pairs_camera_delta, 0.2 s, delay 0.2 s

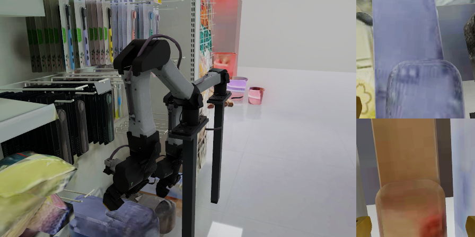R -60 349 1288, -27 83 49, 45 -34 83, 78. L -187 248 861, -54 64 55, 46 -32 83, 93. Camera 848, 0 -94 -33

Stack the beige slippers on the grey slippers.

R: position x=-1 y=+27 z=+7 rotation rx=-0.8 ry=-0.2 rz=+0.4 grip=-1 | L: position x=+0 y=+0 z=+0 rotation rx=+0.0 ry=+0.0 rz=-0.1 grip=+1
